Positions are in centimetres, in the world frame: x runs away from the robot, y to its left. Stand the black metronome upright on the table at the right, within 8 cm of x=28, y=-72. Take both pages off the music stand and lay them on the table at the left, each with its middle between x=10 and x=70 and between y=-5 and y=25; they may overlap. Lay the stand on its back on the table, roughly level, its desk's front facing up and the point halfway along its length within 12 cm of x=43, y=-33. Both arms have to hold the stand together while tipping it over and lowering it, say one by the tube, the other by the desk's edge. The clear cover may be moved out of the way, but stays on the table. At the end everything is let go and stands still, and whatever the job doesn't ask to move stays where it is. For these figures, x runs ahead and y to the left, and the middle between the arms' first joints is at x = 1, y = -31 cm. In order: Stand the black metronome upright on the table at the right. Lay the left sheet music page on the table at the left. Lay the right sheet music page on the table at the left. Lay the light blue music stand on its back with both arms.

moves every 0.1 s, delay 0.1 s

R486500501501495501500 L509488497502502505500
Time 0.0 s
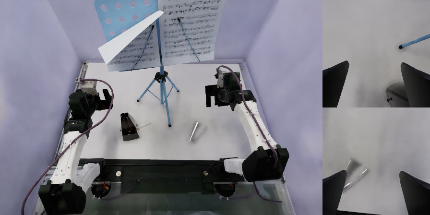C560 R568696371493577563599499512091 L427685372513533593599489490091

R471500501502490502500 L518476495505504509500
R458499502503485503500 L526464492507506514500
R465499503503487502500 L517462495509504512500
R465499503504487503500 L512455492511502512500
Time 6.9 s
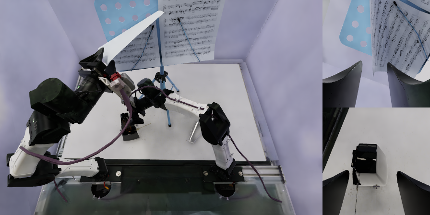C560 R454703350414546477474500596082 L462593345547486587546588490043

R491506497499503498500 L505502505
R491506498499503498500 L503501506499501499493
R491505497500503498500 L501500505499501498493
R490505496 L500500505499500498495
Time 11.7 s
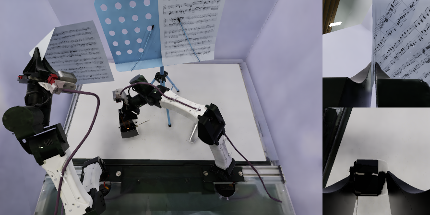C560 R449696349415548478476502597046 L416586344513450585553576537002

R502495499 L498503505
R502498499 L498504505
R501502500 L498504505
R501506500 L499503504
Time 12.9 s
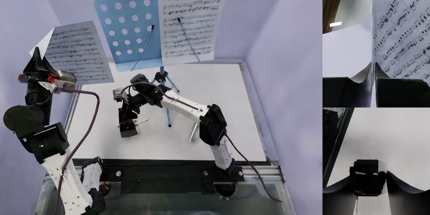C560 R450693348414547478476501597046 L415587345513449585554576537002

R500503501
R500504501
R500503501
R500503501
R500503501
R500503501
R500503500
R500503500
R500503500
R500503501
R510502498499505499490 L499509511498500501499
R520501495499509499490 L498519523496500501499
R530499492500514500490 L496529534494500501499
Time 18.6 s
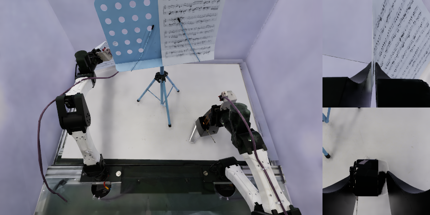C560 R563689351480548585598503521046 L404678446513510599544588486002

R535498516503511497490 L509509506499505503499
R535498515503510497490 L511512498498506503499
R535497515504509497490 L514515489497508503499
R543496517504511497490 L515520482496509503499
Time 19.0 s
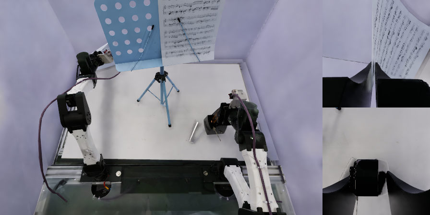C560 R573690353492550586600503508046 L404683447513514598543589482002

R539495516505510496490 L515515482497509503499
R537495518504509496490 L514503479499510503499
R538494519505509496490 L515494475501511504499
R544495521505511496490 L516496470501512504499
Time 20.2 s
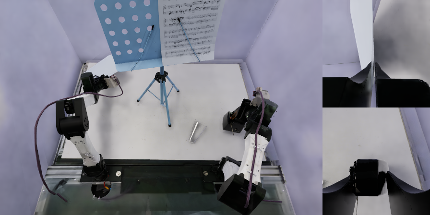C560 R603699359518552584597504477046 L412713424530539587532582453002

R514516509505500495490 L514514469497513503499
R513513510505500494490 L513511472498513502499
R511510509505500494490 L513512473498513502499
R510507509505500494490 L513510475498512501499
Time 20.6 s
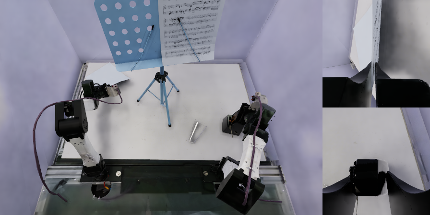C560 R605706360518551584597504477046 L414723415535547581526578444002

R508509506503501496490 L512509476498512501499
R507509504501501497490 L511501483500510500499
R506509501 L510498486501509500499
R506509500 L510497488502508500499
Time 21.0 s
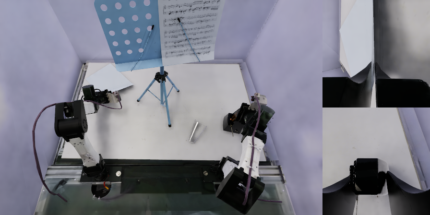C560 R606706362519546587597502478046 L415730409539552576521575438002

R505509500 L510498487501508500499
R505509500 L509498488501508499499
R505509499498501499490 L509495491502507499499
R505509499498501499490 L508496491501507498499
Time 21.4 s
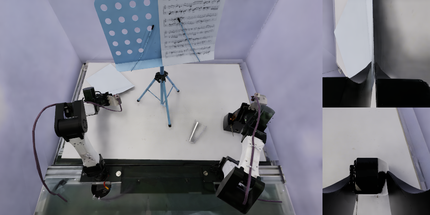C560 R606706362519545587598502478046 L416733406540554574517575436002

R504508497497502499490 L508497491501506498499
R502508496497502500490 L508497491501506498499
R501508496496501500490 L508498491501506498499
R501508496496501500490 L508496492501506498499
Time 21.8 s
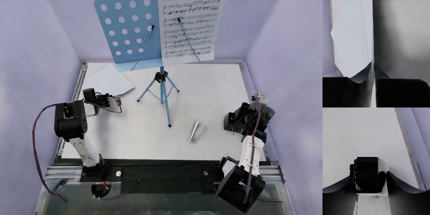C560 R607706363519544588598501478046 L416735405541555573516574435002

R501508496496501500490 L508494494502505498499
R501507496497501500490 L507493495502505497499
R501507496497501500490 L507493495501505497499
R501507496497501500490 L507491497502505497499
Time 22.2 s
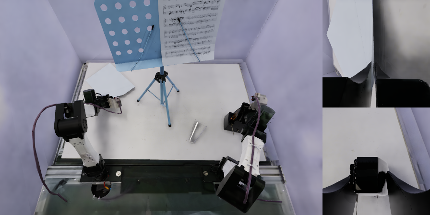C560 R607706363519544588598501478046 L416735404542556572515574434002

R501507496497501500490 L507491497502505497499
R501506496497501500490 L506491497502504498499
R501506496497501500490 L505492498502503498499
R500506496497501500490 L503494499
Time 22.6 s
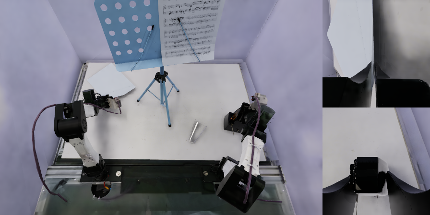C560 R607706363519544588598501478046 L417734403545554571515574434002

R501506496 L501497500
R501506496
R501506496497501500490
R500506496
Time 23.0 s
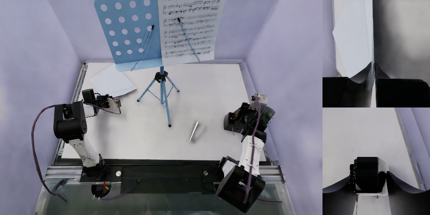C560 R607706363519544588598501478046 L418733403546553571514575435002

R500506496
R501506496497501500540 L499501500499499501531
R501506496497501500540 L499501500499499501531
R501506496497501500540 L499501500500499501525
R496496502502499502511
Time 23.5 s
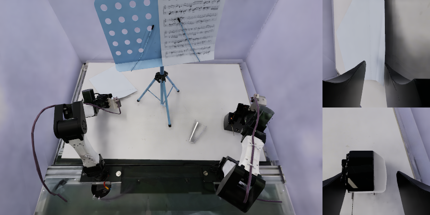C560 R608711360522549584597498475083 L418733403547553571515574435031

R495486507506498502506
R495485508507498502500
R496486508506498502500 L499499502
R497487507506498501500 L499499502
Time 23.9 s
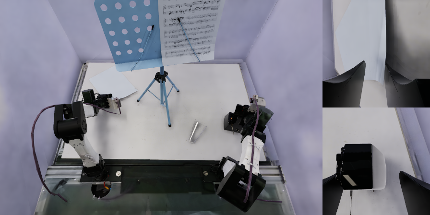C560 R608712360522551583597498475090 L418734403546553571515574434032

R498489507505499501500
R499475501504499500500 L495494494
R499463495503500499500 L490489486
R498454489 L489484480
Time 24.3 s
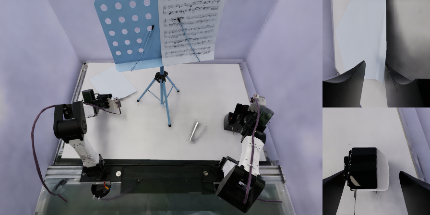C560 R607708361520548585597500477090 L418733402545554571514574435032

R494456484500500501500 L487479477500500499500
R490466482497499505500 L491480474499502497500
R489481483495499507500 L497487474497503495500
R481484492497498512495 L510483468497503490500
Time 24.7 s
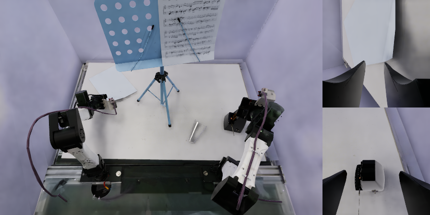C560 R607689359522540589597499477090 L412725397541552575515577438032

R473484500500497517495 L521477464497502486500
R469484506503496520490 L531472463498501483500
R468484510504495520494 L533469467499500481500
R469487511504495520500 L534473471498499479500
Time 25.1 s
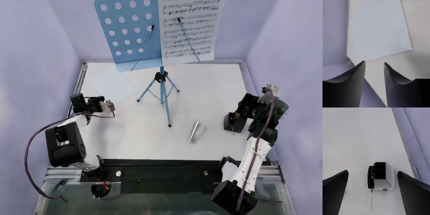C560 R600680360514537592597514480081 L415713387543545578521579443032

R477492508502496516500 L528489478495500482500
R478489507502496515494 L529489478494500482493
R477487508502496515494 L529487478494500481493
R473483510503495517495 L533482473494500480495
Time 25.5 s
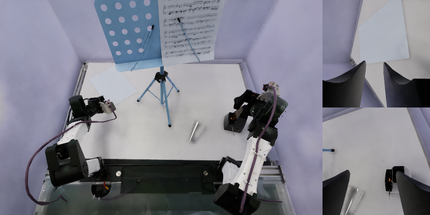C560 R594676362506534594595527484077 L420706382546539580531577445027

R479488508502496513500 L527486479495500483500
R480487507502496514494 L526487479494499483500
R479484508502496514494 L526490478493499483500
R474479510504494516500 L529487475492498481500
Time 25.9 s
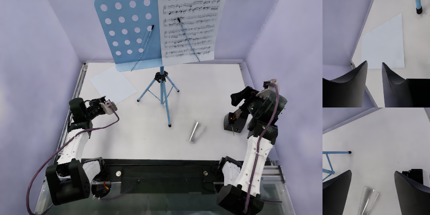C560 R587671364498531595591540489072 L428697376550530581541575447025

R479483508503495512500 L521490481494497485500
R481483507503495513494 L519489482493496485495
R481482507503495513494 L519493482491495485495
R477478509504494515500 L523489478491495483500
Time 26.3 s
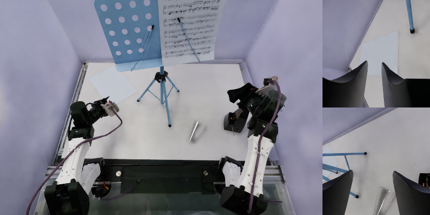C560 R581666365489527596585553495066 L436689369553522582549571449022

R481482507503495511500 L517491484493495486500
R481481508503496512494 L516489488494494487500
R482479508503496514494 L518488493493493488500
R480477510504495515500 L524484493493493488500
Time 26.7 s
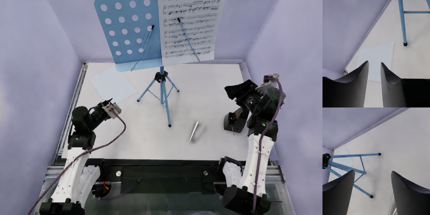C560 R575660367482522596577563500061 L443682363555515582557565450020

R480475510504495517495 L523472493496492487494
R480474511505495517495 L519460494500489485494
R481474510505495517500 L515458495501488484500
R482473510506495517500 L514458497500488483500
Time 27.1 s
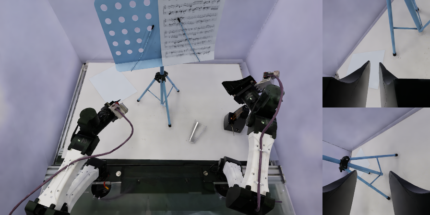C560 R569654369474515595566575506054 L454676359556511582564558449015

R483472511506495518500 L514458499500488482500
R484473511506495517500 L513457501500489482500
R485475511505495517495 L516456502501489480495
R487476510505495518495 L519456504500489479495
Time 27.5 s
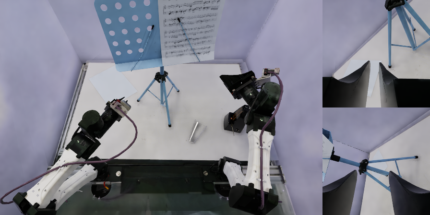C560 R564647372467505594551585513054 L461665355553502585573549453014

R488478510505495518500 L522455505501490479500
R488478509506495518500 L524453506501490478500
R488481508506495517500 L523451508502489477500
R489486509505494518500 L526451508502490476500
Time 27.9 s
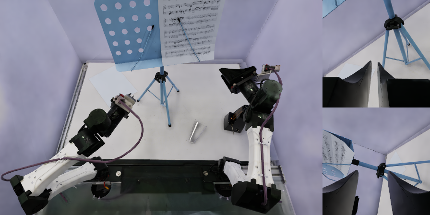C560 R561638374463494593535591520050 L470655354549495587582537456009

R494493508502496513500 L517461507502492481500
R494493507502496513494 L517461508502492481500
R493492505502495513494 L518458509503492481500
R492491504503494514500 L525452509503493480500
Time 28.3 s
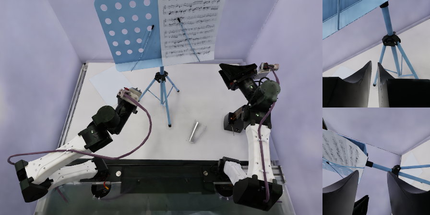C560 R559633375460484590521594526046 L477648356542489590588527462009

R493496505502495512500 L522460508503495483500
R495498504501496511500 L518467507502495485491
R495498503501496510500 L515470506502495486491
R496499503500496509500 L516470505502496487500
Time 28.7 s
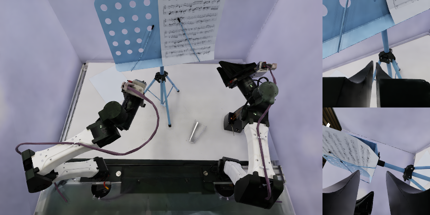C560 R557629374456476587509595531044 L484639358536482591593517466002

R496501504500497508500 L516474505502497488500
R497504505499497506500 L513479505501498490500
R497506505499498505500 L512482504501498491500
R498507506498499505500 L512483503501499492500
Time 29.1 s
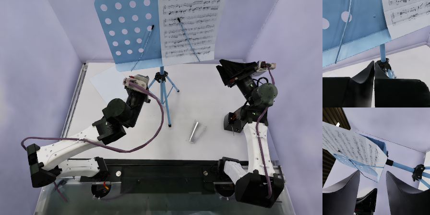C560 R555626373455471584501594533044 L487633359532478592595510469000

R498508506498499504500 L513485503500499492500
R498509506498499504500 L513486503500499493500
R499509507498499504500 L513486503500499493500
R499510507497500504500 L511489502500500494500
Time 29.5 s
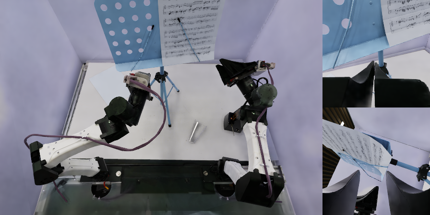C560 R555624373454468583497594535044 L489630360530476592595506471000

R500511507497500503500 L509491502500500495500
R500511507497501502500 L507493502500500496500
R501512508497501501500 L507494501500501497500
R501512508497502501500 L508494501500501497500
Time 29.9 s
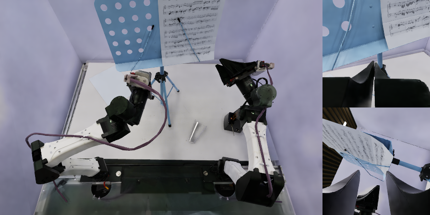C560 R554624372453467582495594535044 L490629360529475593596504472000

R501511508497502501500 L508494501500501497500
R501507506 L507495501
R502503504 L505498501
R502501502 L502500501
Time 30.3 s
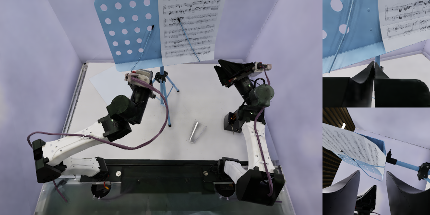C560 R554627374454469583494595532044 L491628360529474592596502471000

R501501501
hold
hold
hold
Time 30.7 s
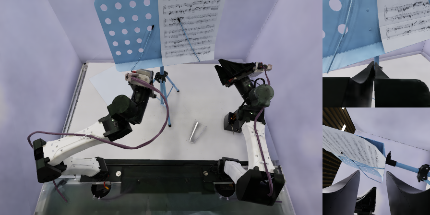C560 R555627374455469584494594532044 L492628361529474592596502471000

hold
R502500502507499496500 L500499510
R504499504514499493500 L501498520
R506497506520499491508 L502497529
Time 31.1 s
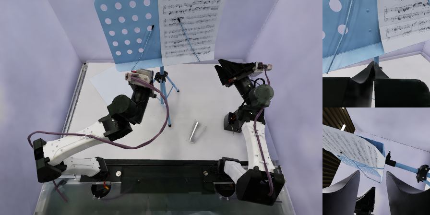C560 R555627375455468583495594534044 L492627361528474592596501471000

R507494505525498489508 L503499533
R506487500526498488511 L507502530500504503500
R504483496527498488506 L509504526499505503500
R501481494523498490500 L512505521499505503500
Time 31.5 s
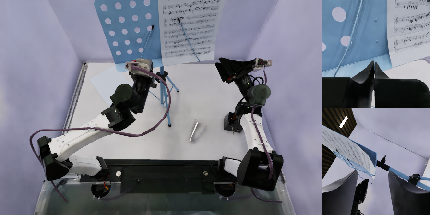C560 R557630381451458576502587549056 L491625372525473593596499474000

R499479494521499491500 L513506518499505503500
R498477497516499493500 L515506514499504503500
R498474499513500494500 L516506512499503503500
R497475502509500496500 L518504509500503502500
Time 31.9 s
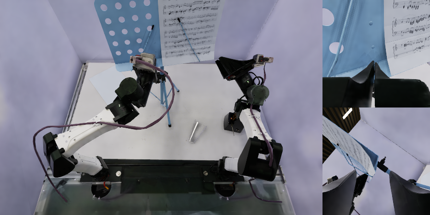C560 R557628381448452571506581559056 L495626376527474593596500472000

R497478505507500497500 L520503506500502502500
R496481507504499498500 L521501504
R496482510503499498500 L521498503
R498486507 L520497502
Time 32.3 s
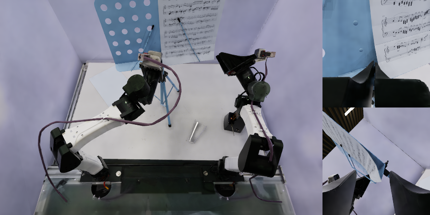C560 R556623383447449567508576564056 L501627379529475592596501470000

R499489505 L516498502
R500493503 L512499502
R500493502 L506500501
R500493502 L505499501
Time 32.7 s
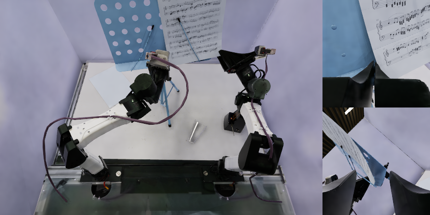C560 R556622384446449567508576565056 L506627380529475592595500470000

R500493502 L506498500
R500494501 L508498501
R500497501 L510500501
L507501501
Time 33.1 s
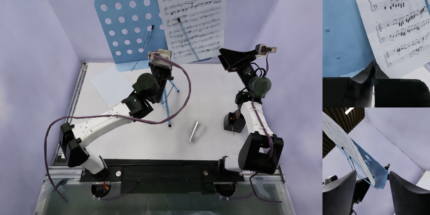C560 R556620384446448567509575565056 L508627380529474592595499470000

L504501501
hold
hold
hold
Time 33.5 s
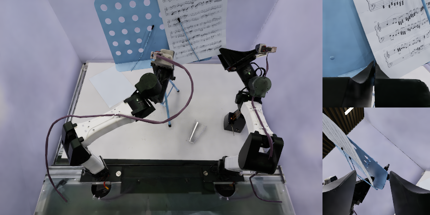C560 R556620385446449567509576565056 L510627380529475592595499470000

hold
R500499499500500500460
R500499499500500500460
R500500499500500500460
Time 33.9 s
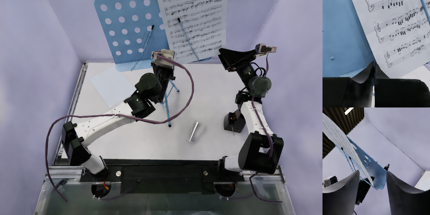C560 R556620385446449567509576565032 L509627380529474592596501470000

R500500499500500500482
R500500499500500500488
hold
hold
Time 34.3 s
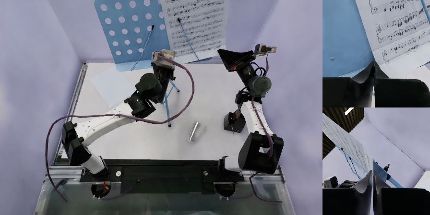C560 R556620385446449567508576564002 L510627380529474592596502471000

hold
R502500500493501505500 L493499487
R505499501487501510500 L486499474
R510499504481502513500 L476498464499500500500
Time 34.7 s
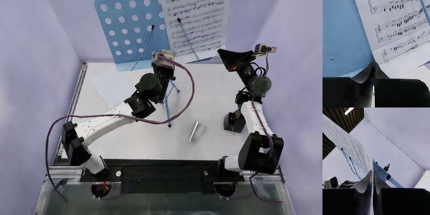C560 R556620385447450569507578562002 L510628378530475592595502470000

R515500506478503515500 L464495459498499500500
R513501505482502513500 L465491470
R522501506482503510500 L460498478497496501500
R529500506482503508500 L460511484494496504500
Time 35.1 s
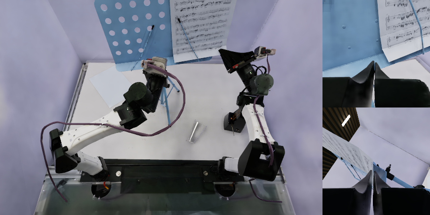C560 R558621386452459577500588547002 L501620367528471592595497470000

R534499506482503506500 L462522486491496507500
R536501503482501504500 L458521486489496507500
R537505503481500503500 L454518487489496505500
R540508503480499502500 L451520488488495505500
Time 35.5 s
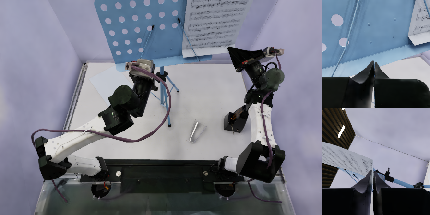C560 R568620388456468584499594535002 L491621363526476594596499472000

R530510504483498502500 L462523491489496506500
R527514503482498502500 L461524497488496507500
R527516501481499502500 L460524500488496507500
R532513499481501501500 L454522501487496507500
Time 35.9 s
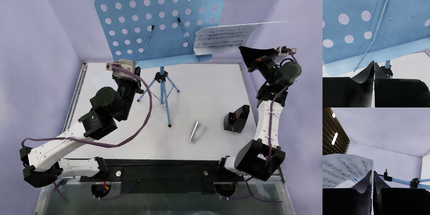C560 R578621389457482589498598518002 L477623360522485596597499478000

R526510498486501500500 L466514497490499504500
R520512492486503500500 L466509494491500502500
R516515485485504501500 L465511494491501502500
R518512480485506500500 L460515497490500504500
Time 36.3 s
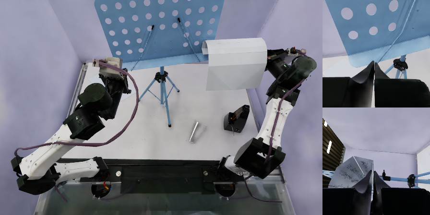C560 R586622388460493591498600507002 L466623360518491598598500482000

R520507472486509499500 L456515496490500503514
R518504467487509498500 L458515493490501502508
R514505467488508499500 L464516493490502501507
R512507462487508500500 L466518493490503500500
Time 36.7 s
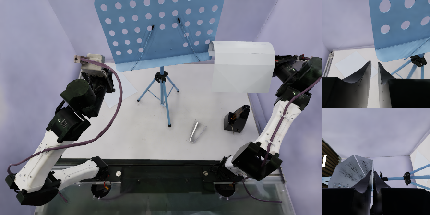C560 R593624381470505595498600494002 L450624360512498599599502488009

R511511458485507501500 L467520493489504499505
R508510462487506502500 L474519493490505499506
R504509459488505502500 L476517495491506498511
R501511456488504503500 L477515499492508498507
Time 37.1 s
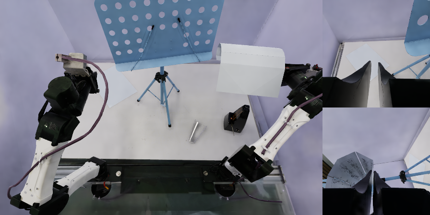C560 R599625371481517597498598483002 L436628360506505600600502493013

R499509462491503503500 L481513500494507498505
R498507464492503503500 L480512503494507498509
R496509468492501504500 L483512506495509498509
R497506469493501504500 L476512509494508499506
